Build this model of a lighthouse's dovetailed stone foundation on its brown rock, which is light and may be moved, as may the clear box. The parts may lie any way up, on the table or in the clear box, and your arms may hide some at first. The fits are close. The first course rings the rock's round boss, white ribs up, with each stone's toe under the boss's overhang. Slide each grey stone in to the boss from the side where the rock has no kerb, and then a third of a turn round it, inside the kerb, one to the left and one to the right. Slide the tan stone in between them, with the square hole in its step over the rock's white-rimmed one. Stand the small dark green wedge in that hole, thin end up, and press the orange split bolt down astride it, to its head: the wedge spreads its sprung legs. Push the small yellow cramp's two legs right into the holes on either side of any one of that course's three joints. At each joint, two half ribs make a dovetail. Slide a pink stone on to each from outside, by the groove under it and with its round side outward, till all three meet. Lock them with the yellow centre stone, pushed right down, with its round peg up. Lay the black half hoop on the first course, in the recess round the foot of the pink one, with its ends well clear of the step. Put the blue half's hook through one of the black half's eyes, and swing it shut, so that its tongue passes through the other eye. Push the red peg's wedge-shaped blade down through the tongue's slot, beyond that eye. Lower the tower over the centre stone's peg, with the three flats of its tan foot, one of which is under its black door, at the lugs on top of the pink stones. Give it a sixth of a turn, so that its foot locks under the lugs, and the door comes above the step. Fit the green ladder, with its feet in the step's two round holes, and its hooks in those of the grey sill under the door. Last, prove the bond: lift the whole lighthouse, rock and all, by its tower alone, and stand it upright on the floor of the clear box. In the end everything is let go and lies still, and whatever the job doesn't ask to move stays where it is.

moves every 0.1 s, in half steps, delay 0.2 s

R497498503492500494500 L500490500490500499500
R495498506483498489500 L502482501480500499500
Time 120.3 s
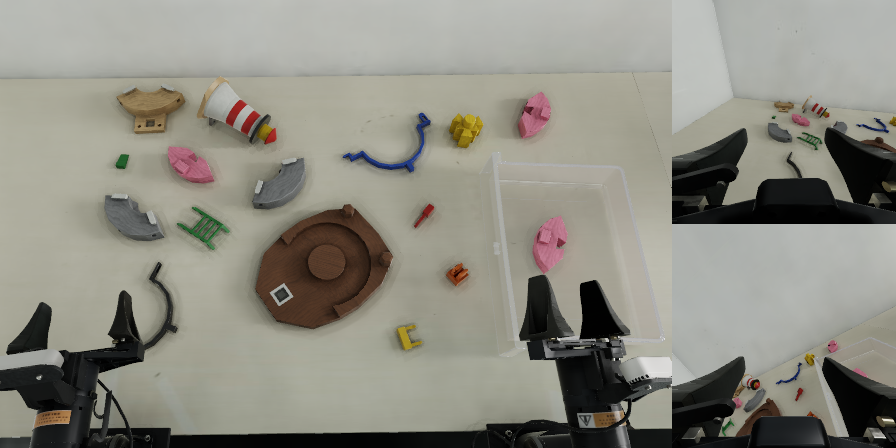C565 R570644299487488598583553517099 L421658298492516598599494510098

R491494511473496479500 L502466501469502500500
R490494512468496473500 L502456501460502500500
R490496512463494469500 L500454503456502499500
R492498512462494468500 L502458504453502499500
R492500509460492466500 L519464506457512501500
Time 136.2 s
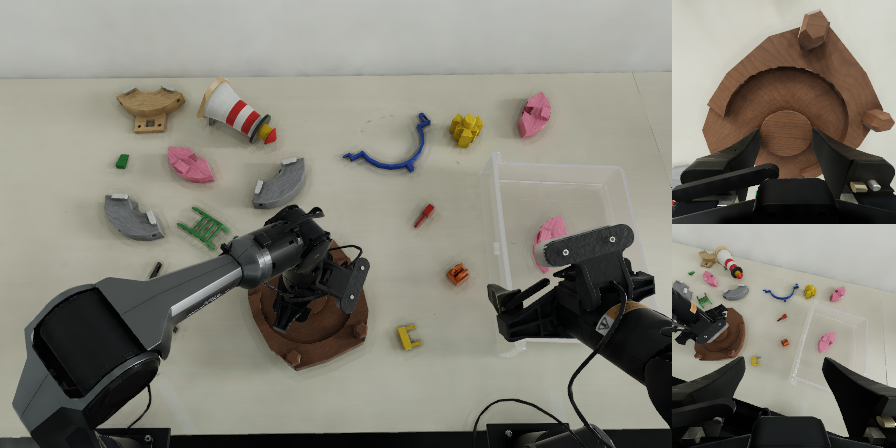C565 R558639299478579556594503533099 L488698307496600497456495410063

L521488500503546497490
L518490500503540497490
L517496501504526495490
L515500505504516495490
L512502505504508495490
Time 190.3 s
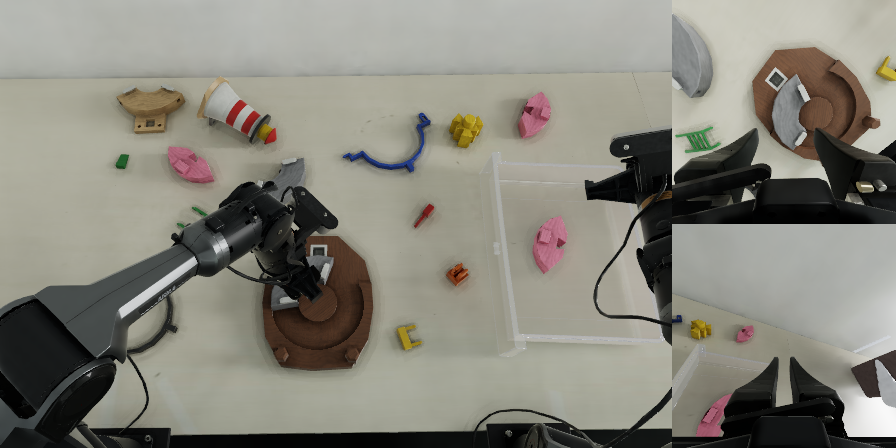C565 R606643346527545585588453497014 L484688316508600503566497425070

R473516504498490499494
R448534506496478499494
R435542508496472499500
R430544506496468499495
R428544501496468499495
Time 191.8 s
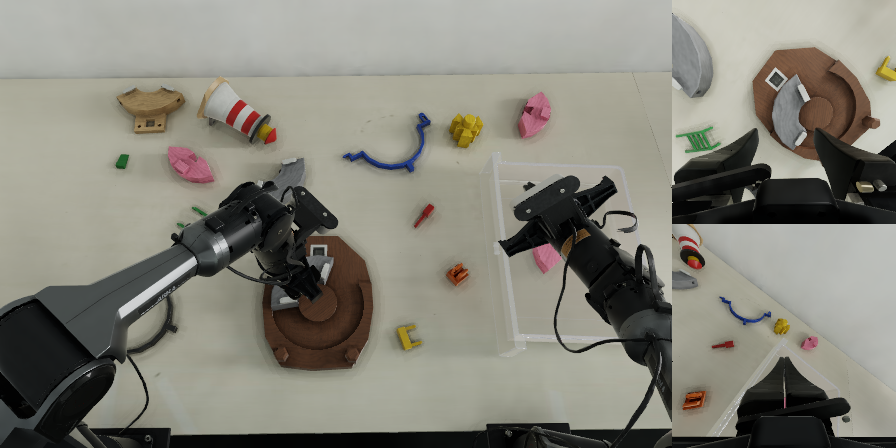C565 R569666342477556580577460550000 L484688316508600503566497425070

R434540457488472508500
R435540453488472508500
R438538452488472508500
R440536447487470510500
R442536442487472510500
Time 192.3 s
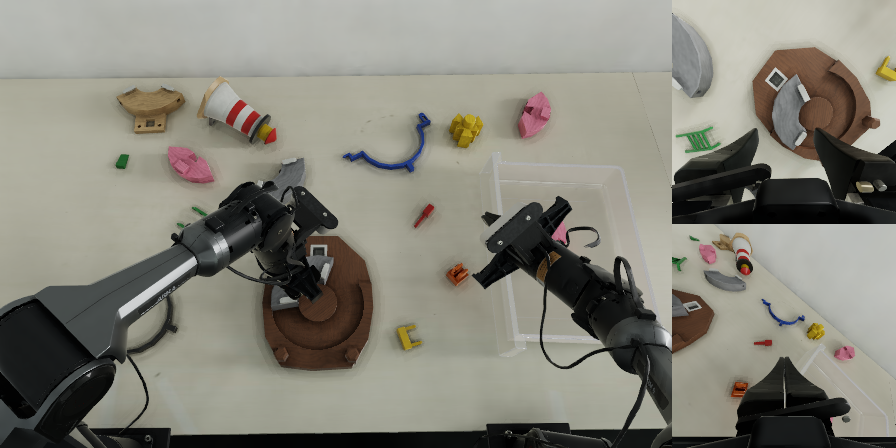C565 R555675333458560568567470568000 L484688316508600503566497425070

R443534441485472508500
R445532438485472508500
R447530436484472510500
R450530436484474510500
R452528430484474510500
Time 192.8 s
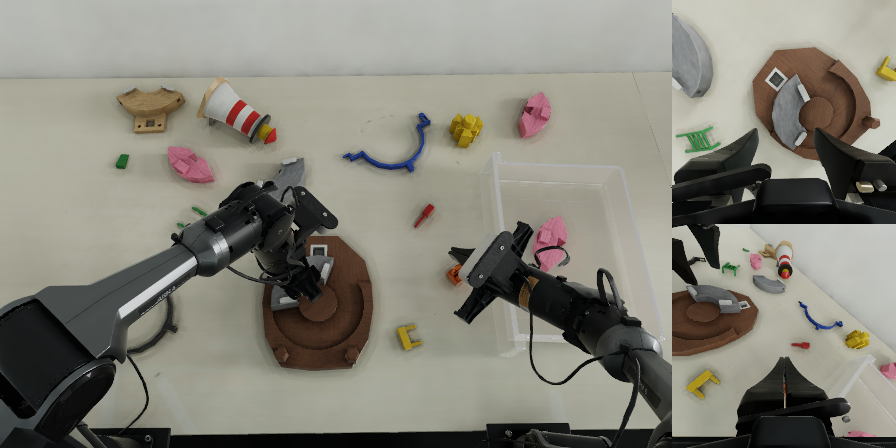C565 R543682320442563551553482583000 L484688316508600503566497425070

R455526427484474510500
R458524430484474510500
R460522427484472510500
R461522422484472510500
R469516434486476507500
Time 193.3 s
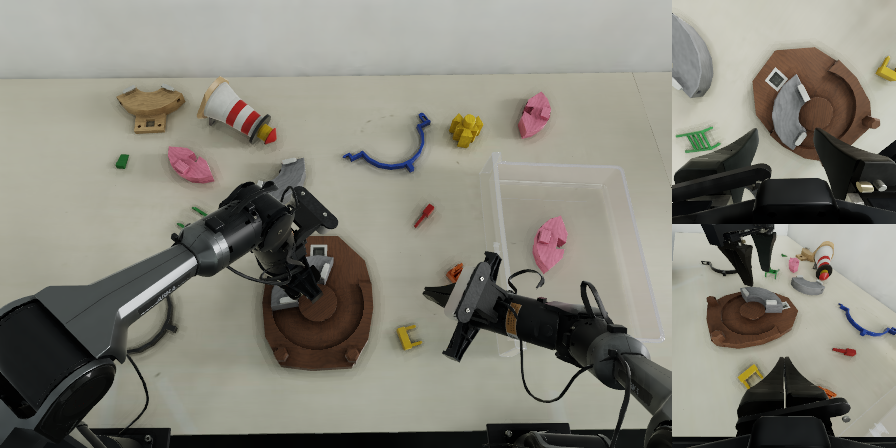C565 R533687305428564529535497594000 L484688316508600503566497425070

R470516458492482503500
R470516480496486502500
R465514501499492502500
R460510519
R459508533
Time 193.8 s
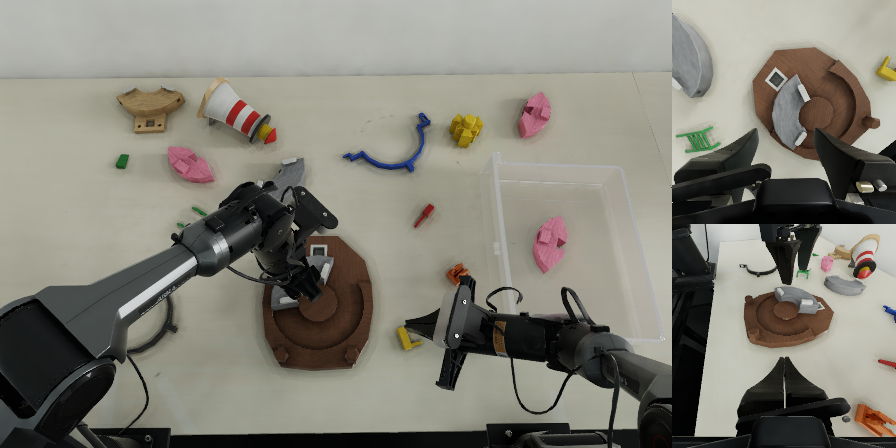C565 R526691296424563515522504597000 L484688316508600503566497425070

R461508543504506498500
R461510543504506498500
R459510542504506498500
R459510542504504498500
R459508542504504498500
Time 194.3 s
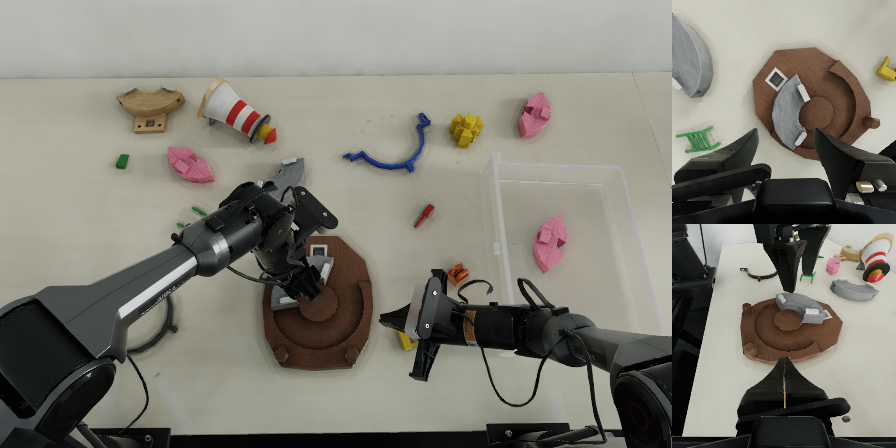C565 R517693301423562514522505597000 L484688316508600503566497425070

R461508540504504498500
R459508539503504497500
R474522530503504497500
R487534521503504497500
R498528514
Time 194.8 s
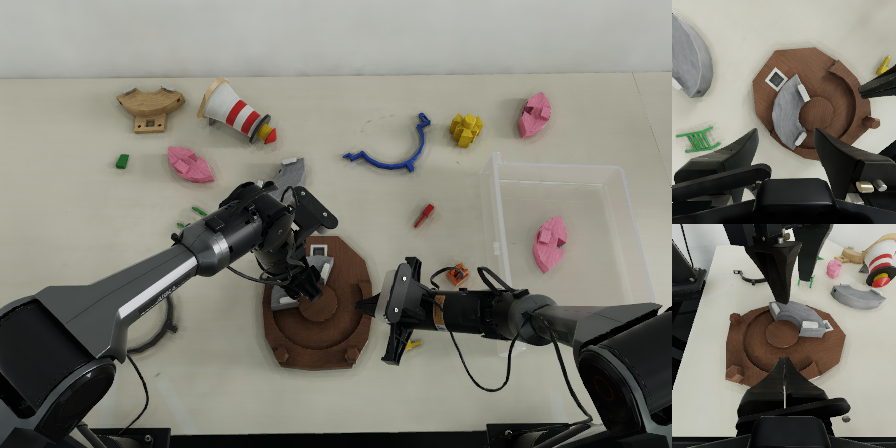C565 R508695306423562514522505597000 L484688316508600503566497425070

R500512513
R497500510
R498504509
R498512509
R498516509
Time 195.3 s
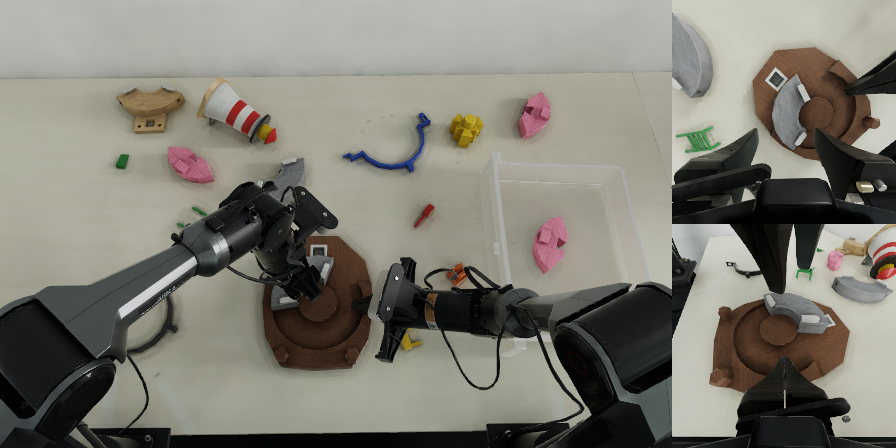C565 R508699307424564515523504597000 L484688316508600503566497425070

R499516507
R499510507
R499508507
R502514504
R506518505
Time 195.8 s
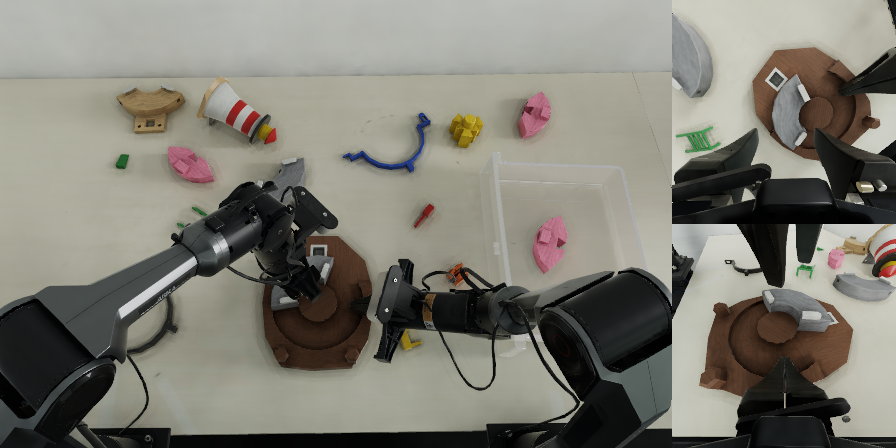C565 R507702308423563515523504597000 L484688316508600503566497425070

R510522503
R514522502
R514522502500504494500
R516522500498506493500
R517522501497506492500
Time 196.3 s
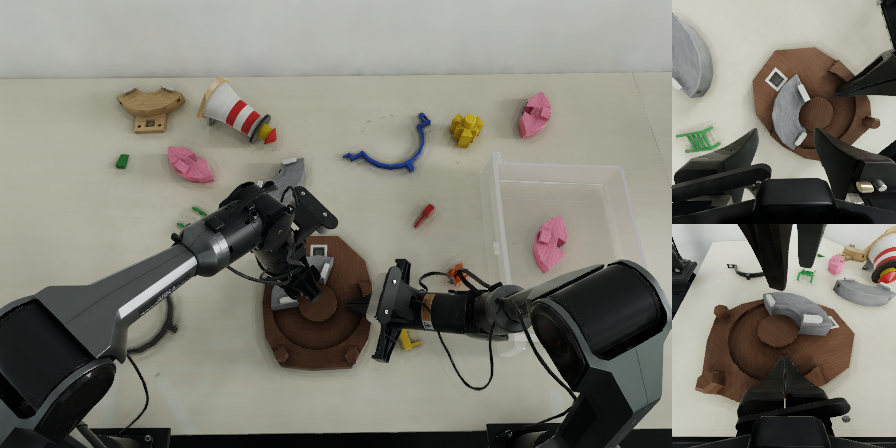C565 R506702308421560516521503598000 L484688316508600503566497425070

R517522501497504492500
R517522501498504490500
R516522500497504492500
R516520500497504492500
R514518499497504492500
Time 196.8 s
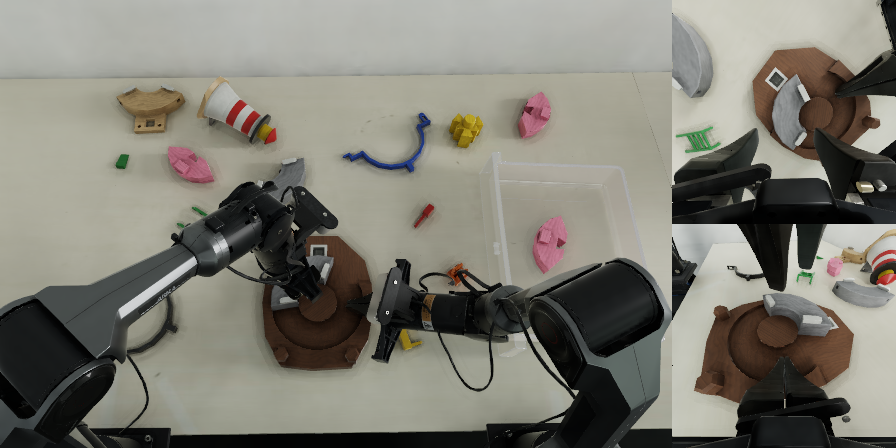C565 R506702308421559516522502598000 L484688316508600503566497425070

R514518499497504492500
R514518502497504492500
R513516503498504493500
R512516502498504493500
R513516500498502493500
R513516500497502492500
R513516500497504492500
R513518500497504492500
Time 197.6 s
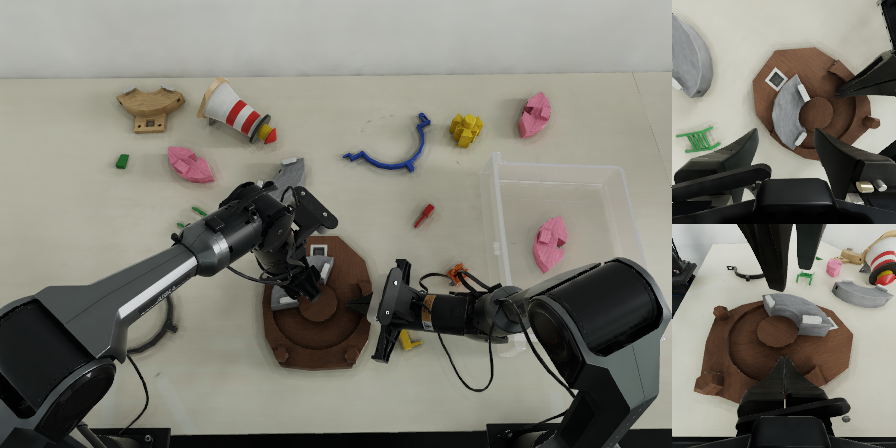C565 R506702308421559517522502598000 L484688316508600503566497425070

R513518500497502492500
R513516500497502492500
R513518500497504492500 L508518506500502500500
R513518500497504492500 L511532512503504500500
R514518499497502492500 L512540513
R513516500497502492500 L511544509
R513518500497502492500 L506542505
R514518499497504492500 L503538503
R514518499497502492500 L502534501
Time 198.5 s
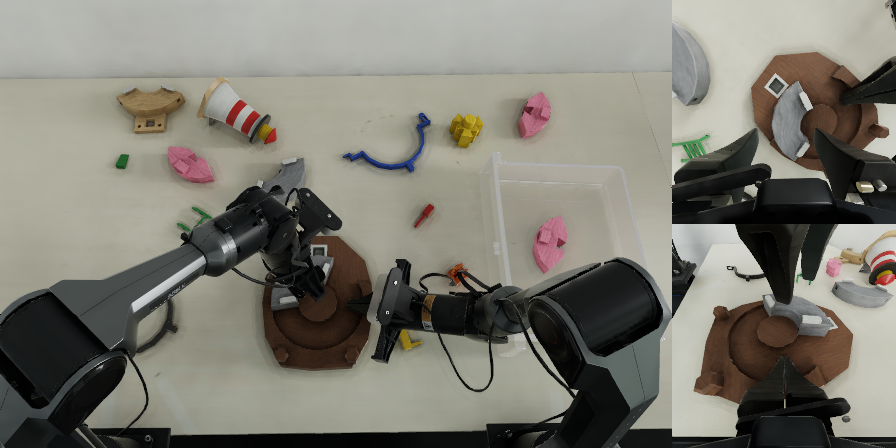C565 R506702308421559517522502597000 L486693318509599505565498424070

R513518500497502492500 L502530501
R513516500497502492500 L502530501
R514518499497502492500 L502530501
R514518499497504492500 L500528500
R513518500497502492500 L500522500
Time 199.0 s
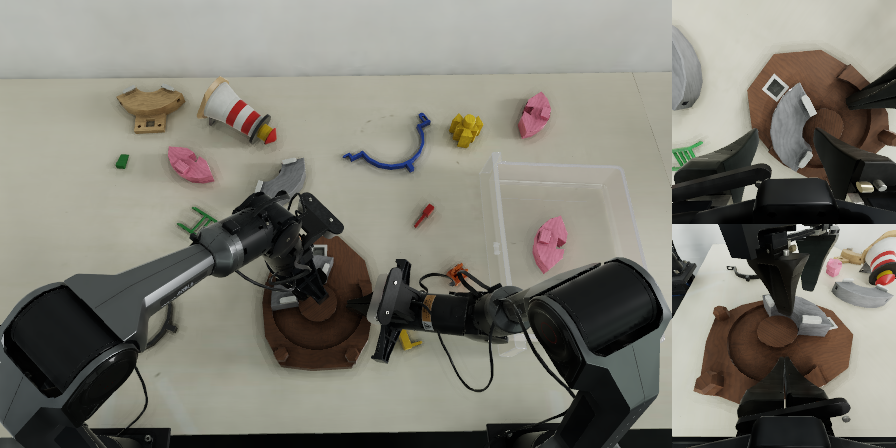C565 R506702308421559517522502597000 L487697318509599505565498424070

R513518500497502492500 L498516499
R513516500497502492500 L498514499
R514518499497502492500 L498514499
R513518500497504492500 L498514499497502503465
R513518500497502492500 L498510499499502502465
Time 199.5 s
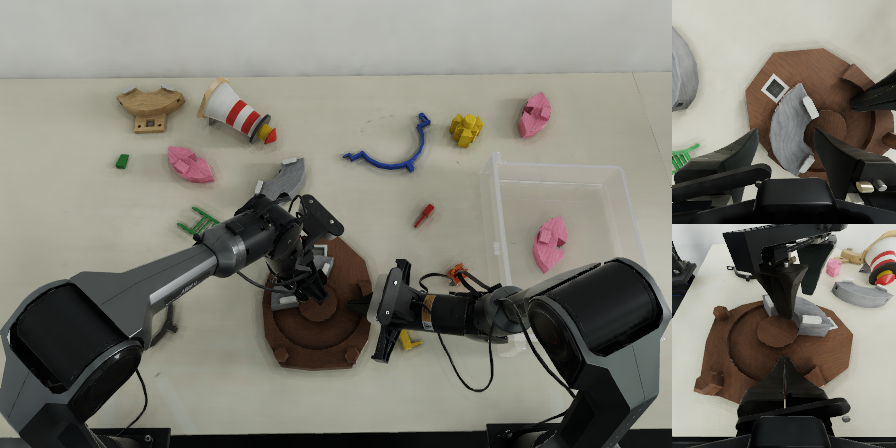C565 R506702308421559517522502597000 L487698318509599505565498424070

R514518499497502492500 L498506499499502502479
R514518499497502492500 L500504500500500500490
R514518499497502492500 L500504500500500500490
R514518499497502492500 L500502500500500500490
R514518499497502492500
R514518499497502492500
R514518499497502492500
R514518499497502492500
R514518499497502492500
R514518499497502492500
R514518499497502492500
R513518500497502492500
R514518499497502492500
R514518499497502492500
R514518499497502492500
R514518499497502492500
R514518499497502492500
R514518499497502492500 L500502494500494500490
R514518499497502492500 L498500487500488500490
R513518500497502492500 L495500485500474500490
R514518499497502492500 L490502481497462500490
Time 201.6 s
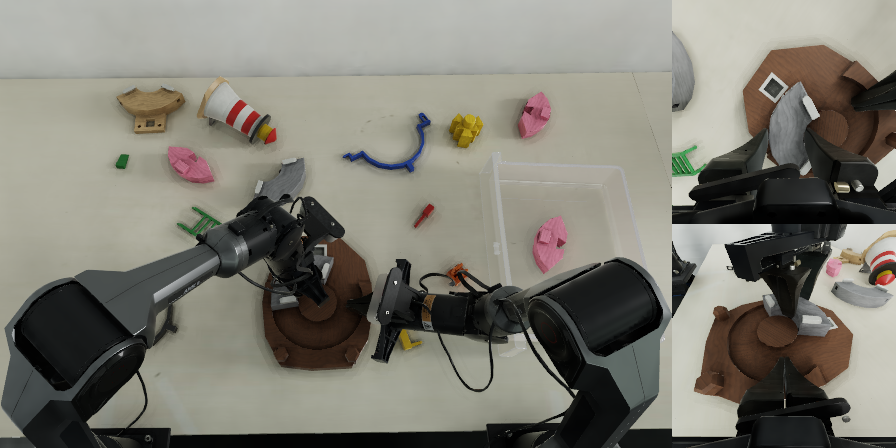C565 R506702308421559517522502597000 L487699318508599506564499424045

R514518499497502492500 L485502477496448499490
R514518499497502492500 L484502476496440499490
R510516498497502492500 L483502477494436498490
R510516498497502492500 L483502477494432498490
R510516495495502493500 L483502480494430498490
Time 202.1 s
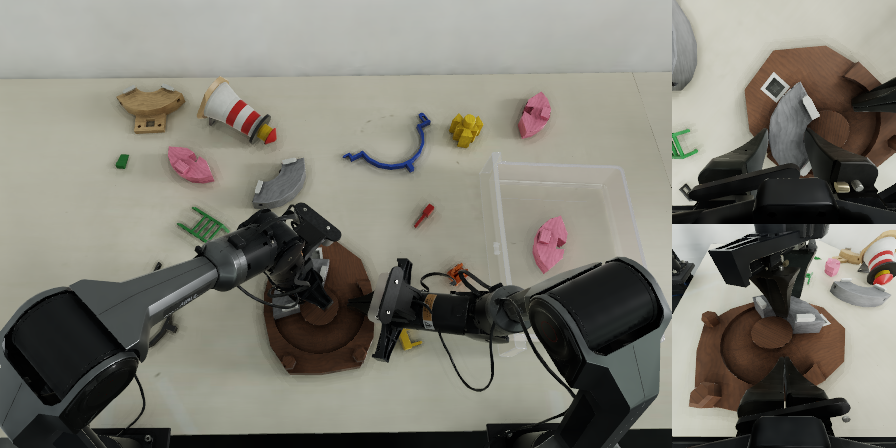C565 R507702309421559518523502597000 L486699315507599509577500436045

R508514494497500495500 L480502480495426496490
R506514492497500495500 L480502480495424496490
R505512491497498495500 L479502482494422498490
R505512491497498495500 L480502480494420498490
R505512488495498496500 L479502482494418498490
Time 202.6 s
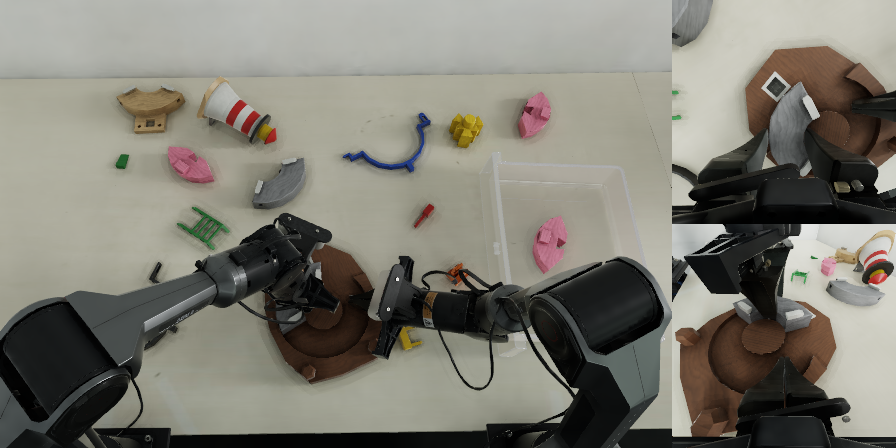C565 R507702310422559520525501597000 L486699311505599511592500460045

R503512487495498496500 L477502481494416498490
R503510487495498496500 L477502481494416498490
R503508487495498496500 L476502479494416498490
R503508490 L476502479493412496490
R503510487494498498500 L477500481493406496490
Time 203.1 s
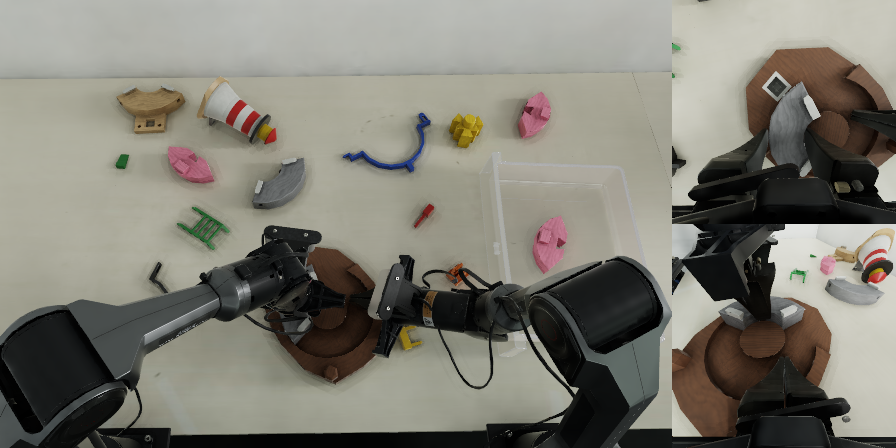C565 R507703311422560520525500597000 L486699308502599513599499486046

R502508486494498498500 L479500482493404496490
R501510483494498498500 L479500487494412495490
R500510482494498498500 L481500489494414495490
R501510480494496498500 L482500490494412495490
R501510480494496498500 L482502490494414495490
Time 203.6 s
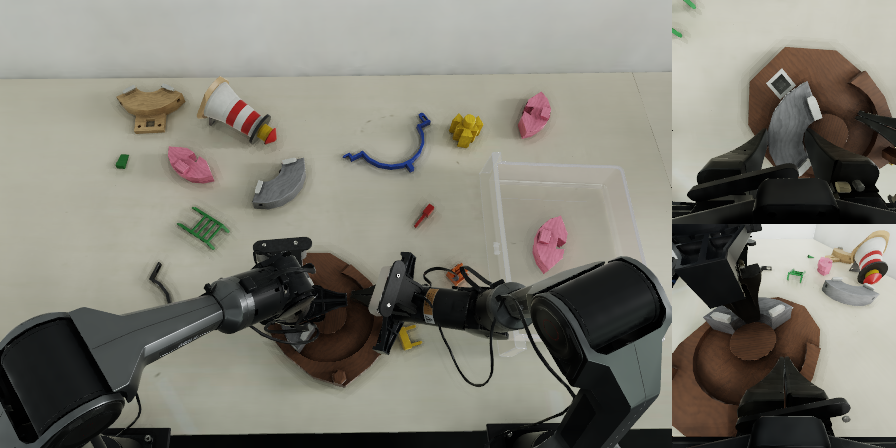C565 R508702312422560521526499597000 L485699305500599513600499508046

R501512480494498498500 L484502491494418495490
R501512477493496496500 L483500499494426495490
R500512476493496496500 L483500501495430496490
R500512476493496496500 L482500503495434496490
R500512476493496496500 L482500506495434496490
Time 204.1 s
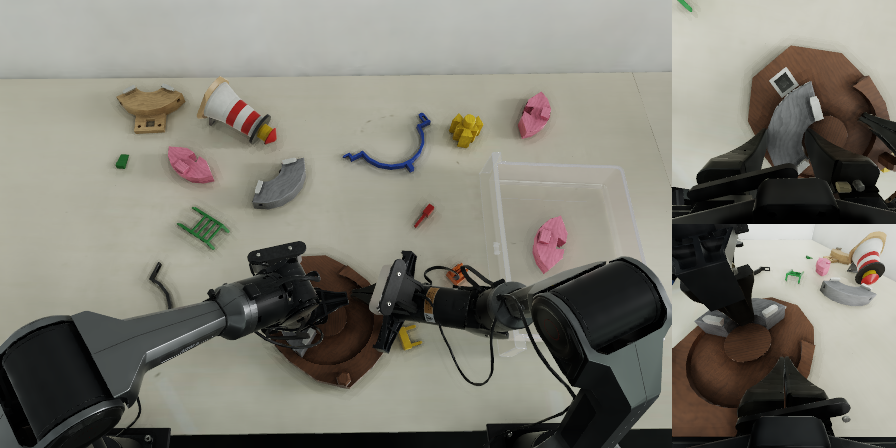C565 R508702313423559522527499596000 L486699304498599513598499520047

R498512475493496496500 L484500507497436495490
R499512473493494496500 L484500507497438495490
R499512473493494496500 L482500508497438495490
R500512476493496496500 L481500507495438496490
R498512475493496496500 L481500507495438496490
R498512475493496496500 L481500507495438496490
R499512473493494496500 L482500508497438495490
R499512473494494498500 L482500508497438495490
R498512475494496498500 L482500508497438495490
R498512475493496496500 L484500507495446496490
R499512473493494496500 L486500507495454496490
R499512473494494498500 L488500505497462497490
R498512475493496496500 L490500505497468497490
R498512475493494496500 L492498503498476499490
R499512473493494496500 L495498503498484499490
R498512475494496498500 L497498503498490499490
R498512475494496498500 L499498502500498500490
R499512473493494496500 L499498502500498500514
R499512473494494498500 L499498502500496500512
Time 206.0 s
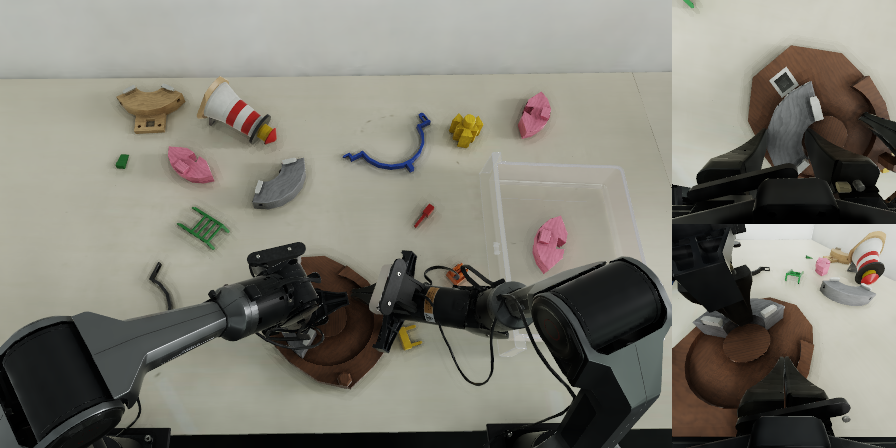C565 R508702313423559522527499596000 L486699303498599513598499521047

R498512475494496498500 L499498502498496499507
R498512475494494498500 L499494502
R499512473494494498500 L499492502
R498512475494494498500 L497492500
R498512475494494498500 L497492500
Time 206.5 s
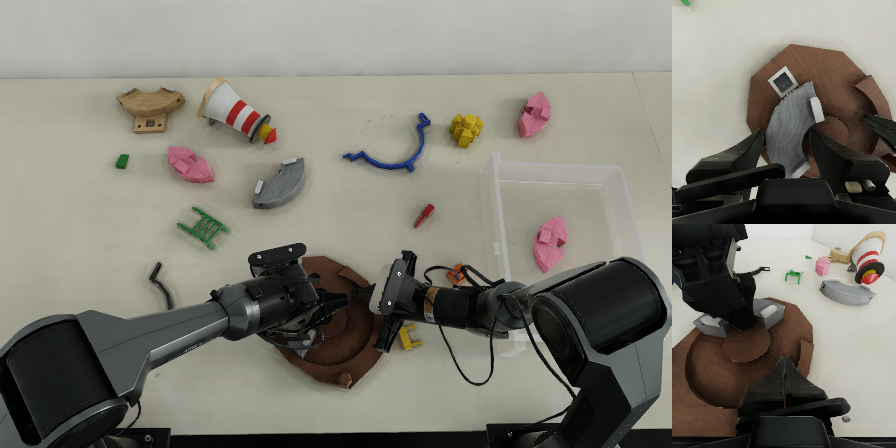C565 R508702313423559522527499596000 L486700303498599513598499521058

R498512475494494498500 L500492500
R498512475494494498500 L502492501
R500512476494494498500 L502492501
R498512475494494498500 L502492501
R498512475494494498500 L502494501
R498512475494494498500 L503494503
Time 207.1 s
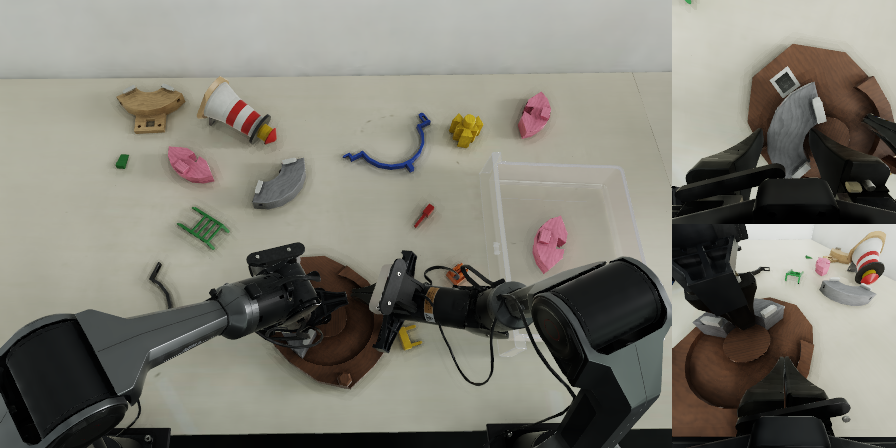C565 R508702313423559522527499596000 L485700303498599512598500522058

R500512476494494498500 L502496501
R498512475494494498500
R498512475494494498500
R498512475494494498500
R498512475494494498500
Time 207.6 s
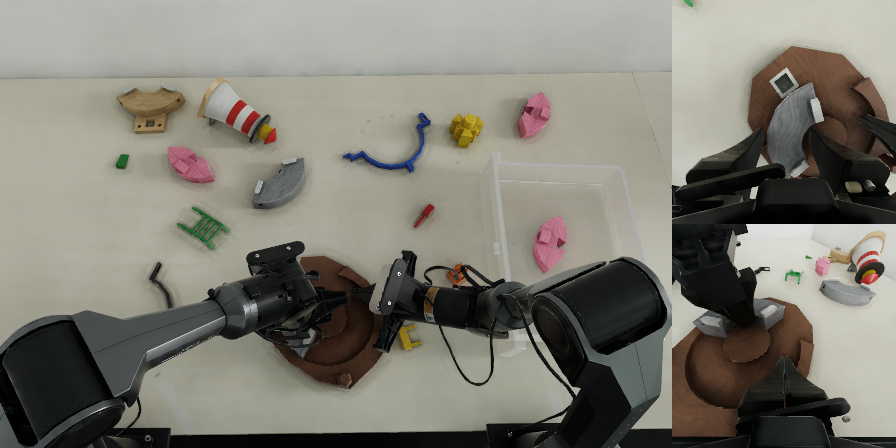C565 R508702313423559522527499596000 L486699304498599512598499522058

R499512473494494498500
R499512473494494498500
R498512475494494498500
R498508480494496498500
R500502487497498497500
R498496493498498499500
R500494497500498500500
R500494497 L501482498
R498494499 L501464496
R497494497 L510440501504500495500
R498494496 L518424507509502489500
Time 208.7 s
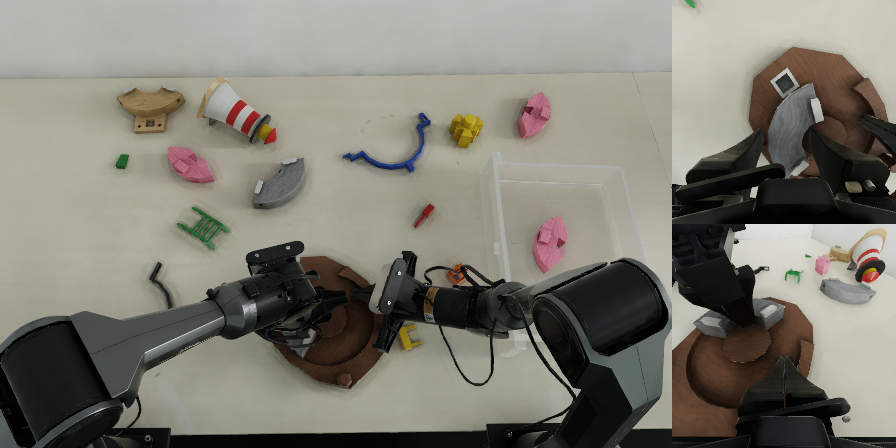C565 R508702313423560522527500596000 L485697303498599512597499523058

R498494496 L518440507508502491500
R497494497 L518436507510504488500
R497494497 L516430506512506486500
R498494496 L520418507513508485500
R497494497 L517436504510508488500
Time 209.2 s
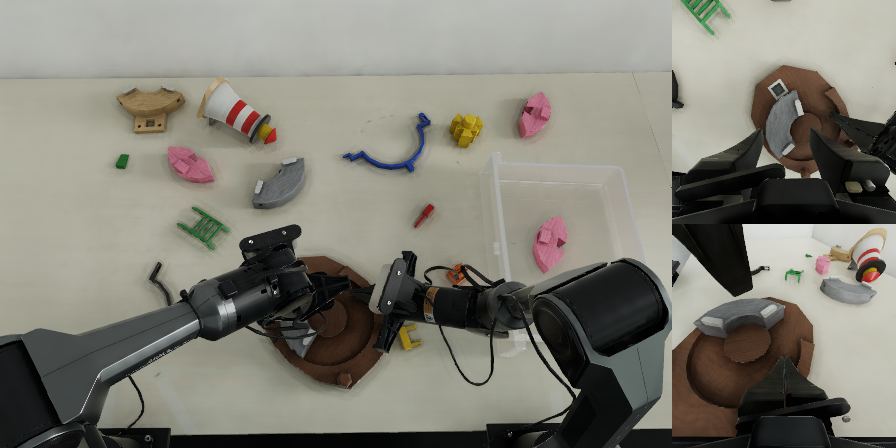C565 R508702313423560522527501596000 L488683306506598519597490523058

R497494497 L513436503510508488500
R498494496 L510428501512506486500
R498494496 L512416502513506485500
R497494497 L510434501510506488500
R500484494 L506434500510506488500
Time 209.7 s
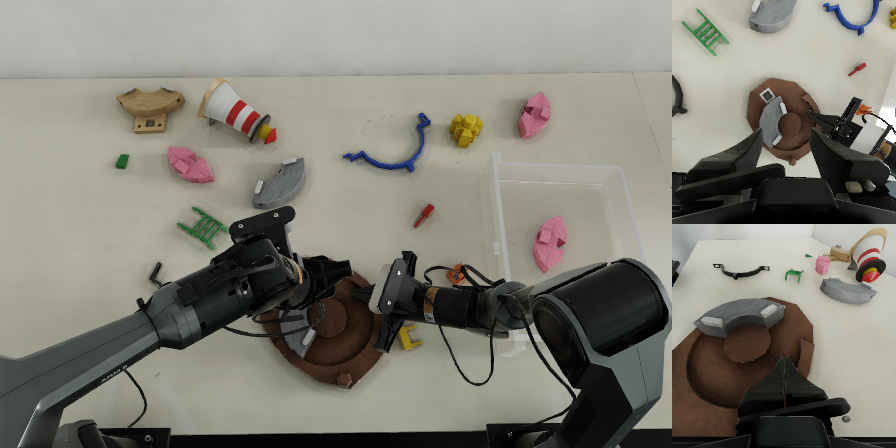C565 R508702313423560522527501596000 L490666307517595528595477519058

R502474494 L501428498512508486500
R502464494 L497416500514508483500
R500464500 L499434502512506489500
R496454505505500507500 L493434502512506489500
R494444510508500509500 L486428504515506489500
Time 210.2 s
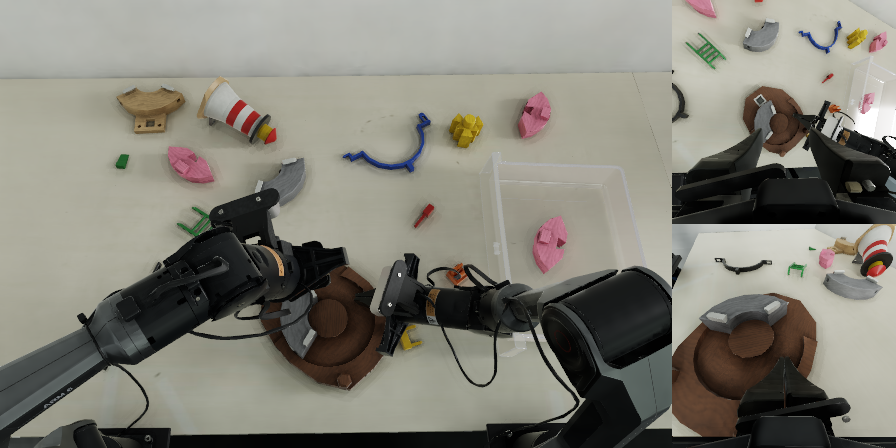C565 R510702310426564519526502596000 L490652307527590534593467514058

R492436512509500511500 L482416506517506486500
R487436515512498513500 L488434505513504490500
R481438534518500510500 L480438512515504492500
R478440550523500507500 L470436517518506494500
R477440564529502503500 L462426520521506494500
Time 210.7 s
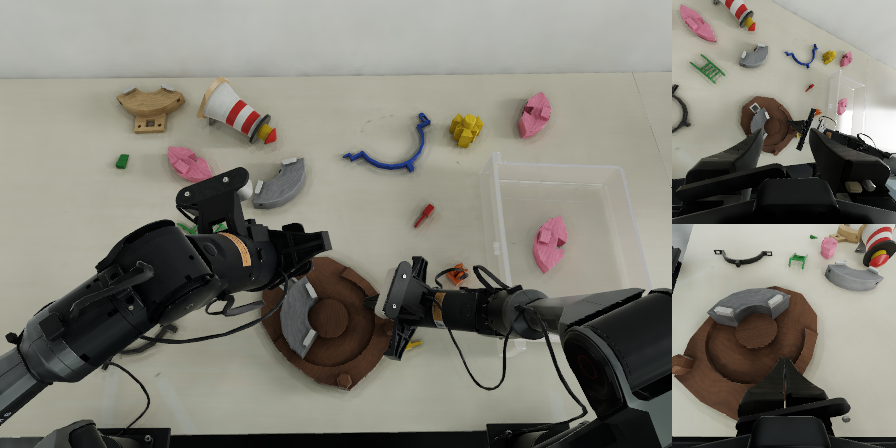C565 R513701309430569518528503596000 L487638307534585541591459509058

R472438558528500508500 L473442516517506496500
R471440559529500503515 L467446520518506500500
R470438569530500502515 L461446524520506501500
R471438578533502499510 L451438529524504502500
R470438566530502505500 L462450523520504501500
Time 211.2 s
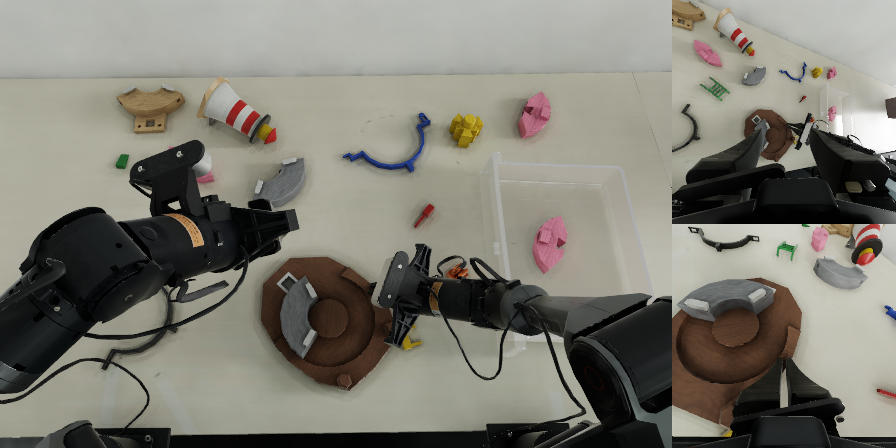C565 R516701316439575526530491595014 L479626311537578550590457502058

R470438563529502503517 L459452523520504504500
R470438566528502501517 L452450525523504507500
R470436572529504496507 L443442527526504509500
R468438559526502501500 L458454519522504508500
R468440556523502498517 L454454516521502510500
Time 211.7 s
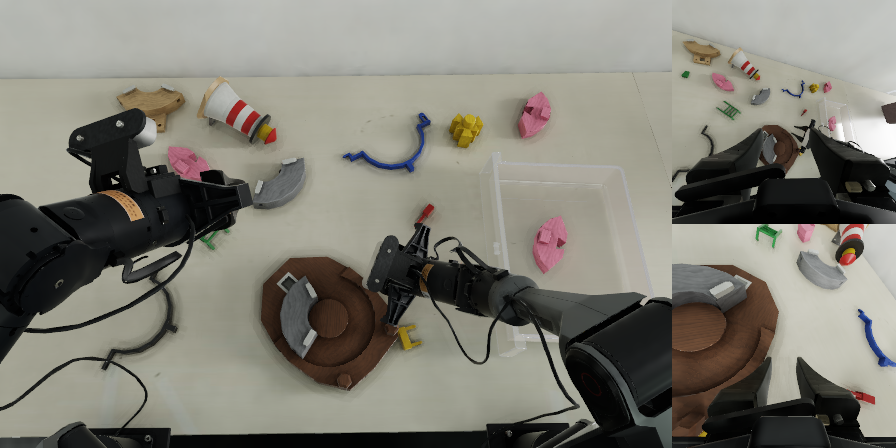C565 R517699326451579537532476592031 L468615316535572560591460495058

R468440556521502497517 L446452517524500512500
R468440559522502493508 L436446519527500515500
R466442550520500498500 L451456514521502513500
R462444541517500499517 L450456512521500515500
R460444537514500496517 L443456512523498517500
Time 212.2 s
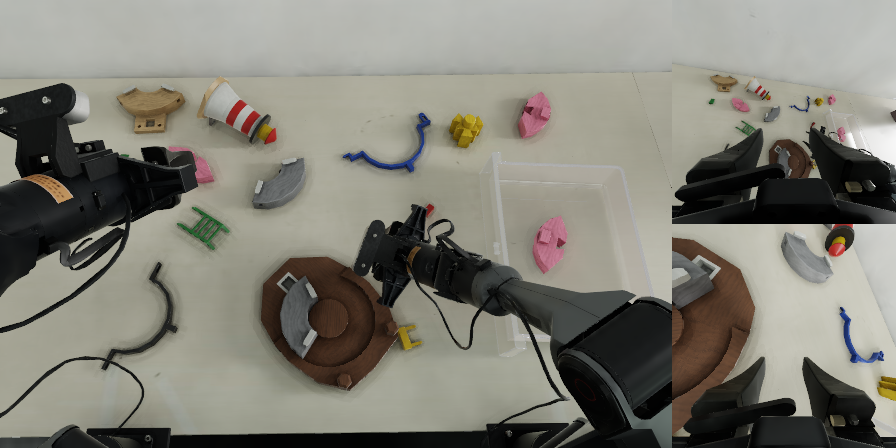C565 R518698333468584544530465589052 L456606319529564571595469490058

R459444536512500492508 L430450511524498521500
R460446532511498499500 L451462508520500517500
R455450519507496498518 L448470506517498520500
R450450510503494497518 L436476504517494523500
R447450507501494493508 L424476506518490526500
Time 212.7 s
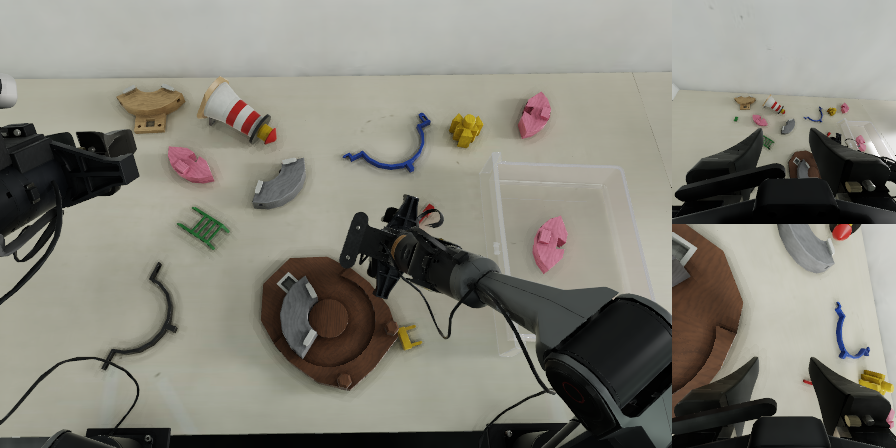C565 R519697335482588543527462589073 L445600320521559578597481489058

R443452496497492495505 L427502509509490523500
R442454488494490498505 L434532512502488520500
R441456483491488498500 L437554515494486516500
R444458494498490506500 L457540513497490510500
R442458490495488509500 L464544511495492506500
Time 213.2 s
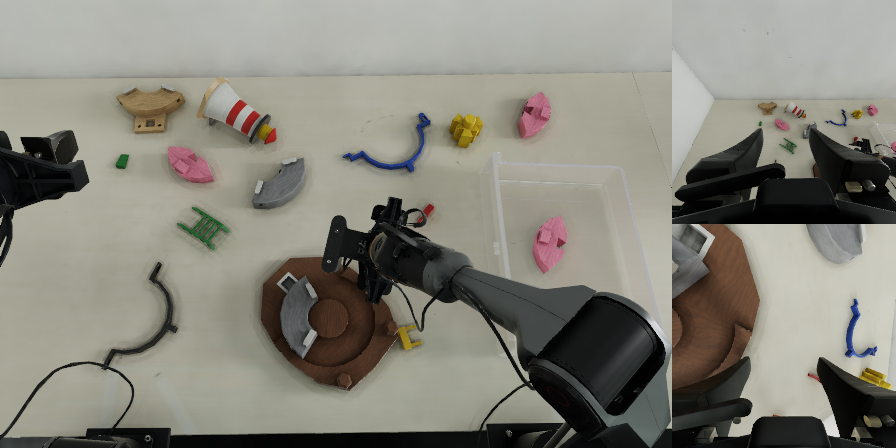C565 R515696329498595530517470594085 L428604321503560580600496499058

R438458484494486510500 L464554509493490505500
R434458475491484508500 L461568509489488504500
R439460485497488510500 L471554509492492503500
R438460484495486512500 L471554504493490502500
R436460480494484513500 L467560501490490502500
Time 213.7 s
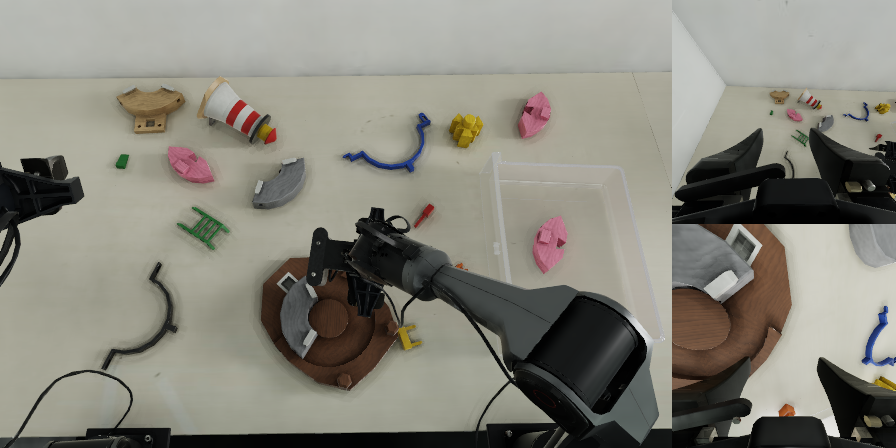C565 R512696321504598518510482598085 L421615321497566575600498506058

R432460471491482513500 L463572500489488501500
R437460481494486516500 L472556502492490501500
R437462481494486516500 L474556499492490501500
R437462478493484518500 L472562492490490499500
R435462471490482515500 L465574489487488500500
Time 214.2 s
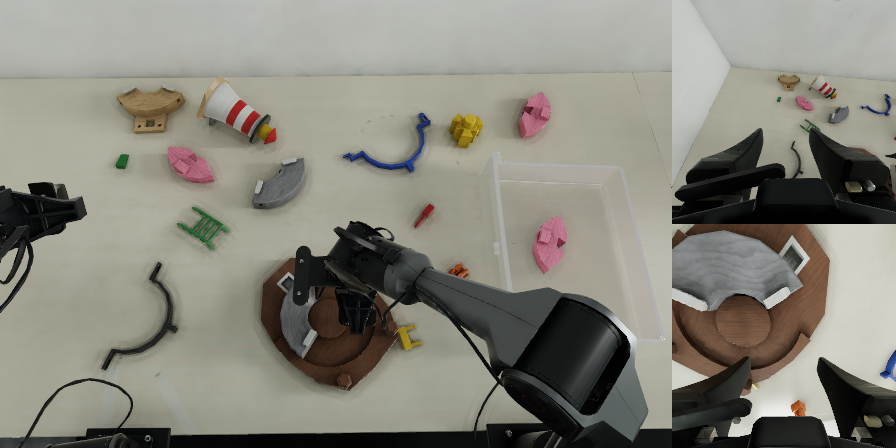C565 R508696312508600505502494600085 L416628319492573568599499513058

R439464482496486517500 L474556494492490501500
R441468489497488519500 L480550493493492499500
R443472493500490521500 L481544492494492500500
R443472496500490521500 L479544490494492500500
R446472501503492521500 L481540492494492500500
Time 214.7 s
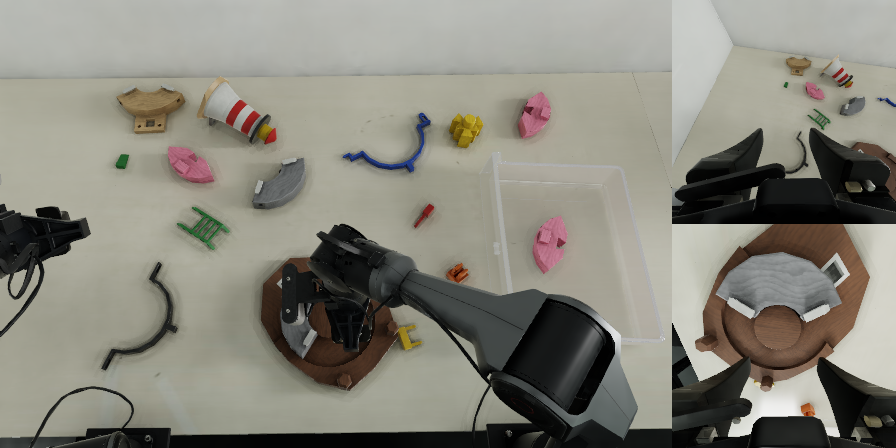C565 R505695304511599493494507600085 L411641316488579560598499521058

R445472506506492521500 L485528495497494500500
R449470514507494522500 L487522497
R450470518509496523500 L488520498500496500500
R452470522512498523500 L490518499
R452470522512498523500 L492516501499498502500
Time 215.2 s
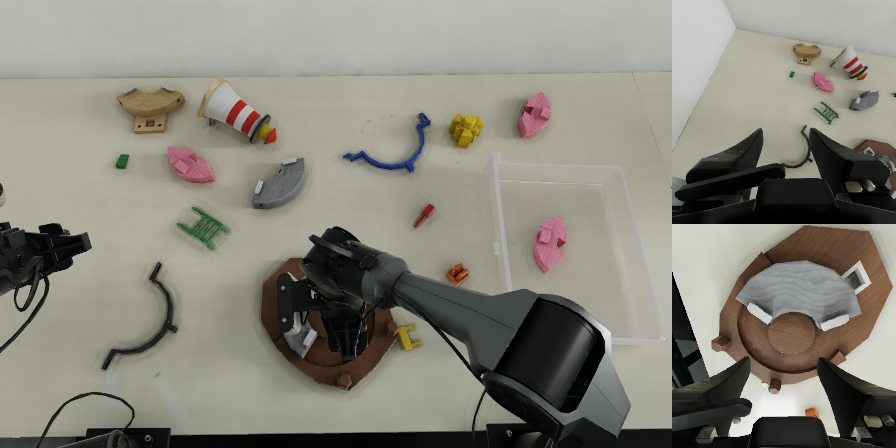C565 R504696301512599489491512599085 L408648313487582556597498525058

R452470522512498523500 L493516499
R454470524512498523500 L493516499499498502500
R459474520512500520500 L492514501
R470480517510500516500 L495508503
R482486511507500511500 L495504506
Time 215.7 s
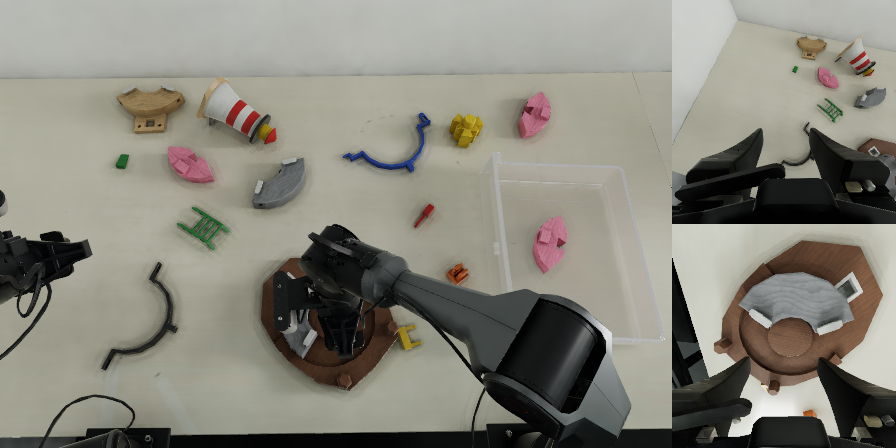C565 R501694302507599491490510599085 L407651312486583554596498527058

R492494503 L495502506
L495502506
L496502505
L496502505
L497500503
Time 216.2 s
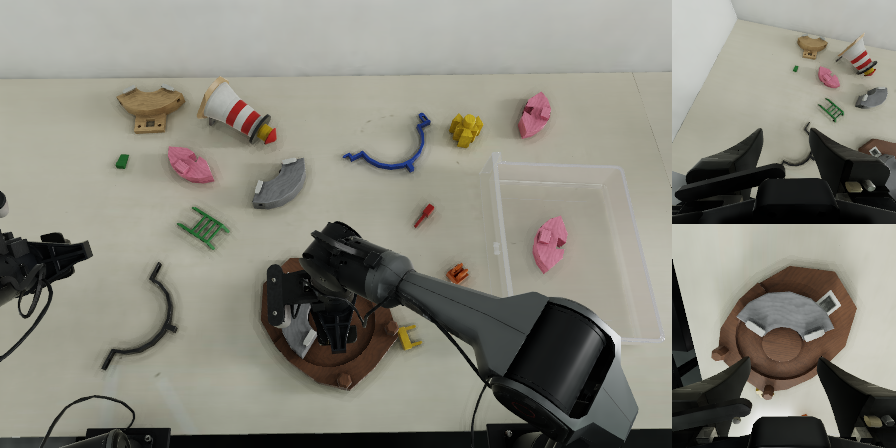C565 R499692304502600494490506599085 L407652312486583554596498527058

hold
hold
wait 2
R494518495500504500500
R490530494500508500500
R487538491499510502500
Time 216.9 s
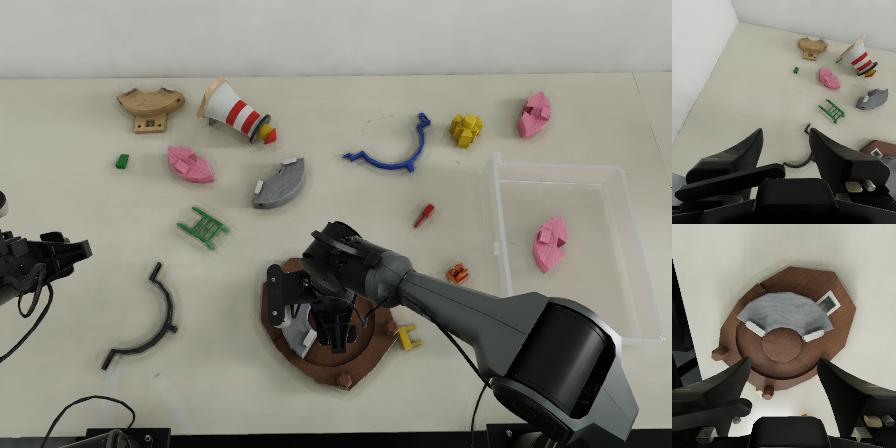C565 R498692304502600494489506599085 L407652312486582555596499527058

R494542495498508499500
R498538496498506499500
R503532497
R504528498
R504528498
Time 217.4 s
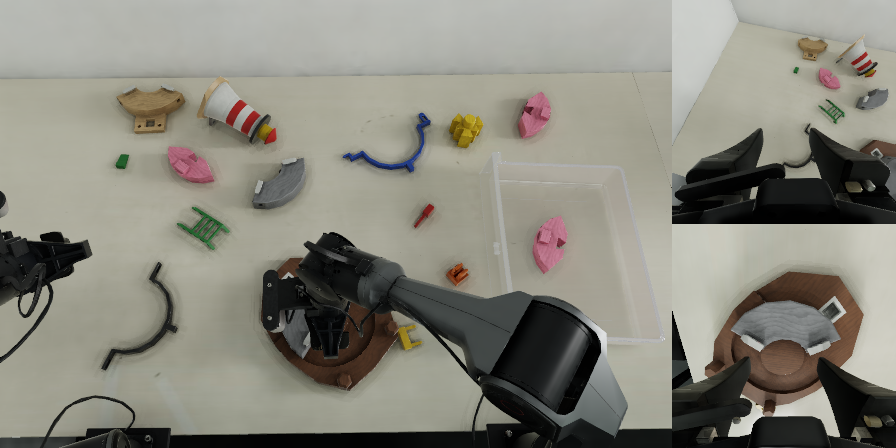C565 R496698303500600495493505600085 L407652312486582555596499527058

R504528498
R504528498
R505524497
R505518497
R505514497
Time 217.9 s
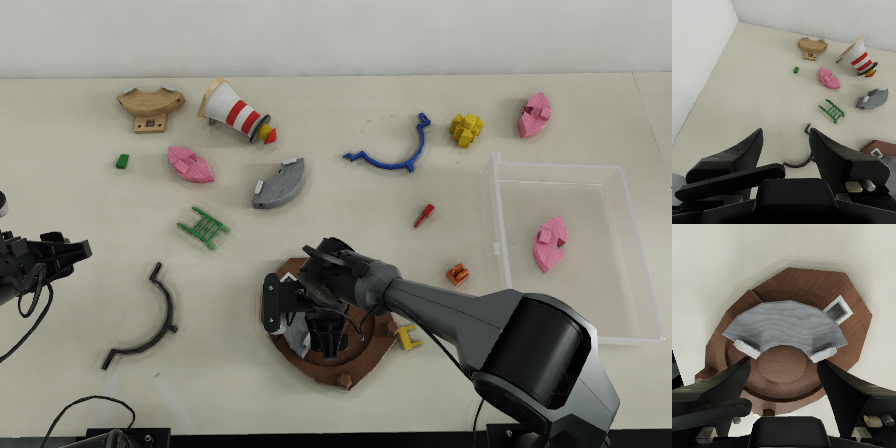C565 R496701303500600495493505600085 L407652312486582555596499527058

R505512497
R505512497
R504508498497502497467
R501504498498502499467
R501502498500500500481
